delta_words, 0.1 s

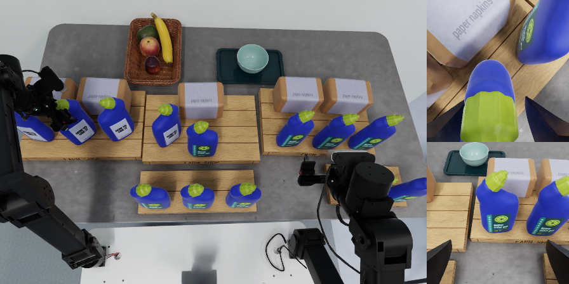R 304 636 216, -2 61 79, 100 0 2, 87. L -371 737 369, 28 93 24, 69 -3 -72, 52. Camera 932, 5 93 37, 100 -6 0

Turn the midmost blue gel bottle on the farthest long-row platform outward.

R right 0 tipaway 0 close 1 L left 3 away 2 tipleft 1 close 42
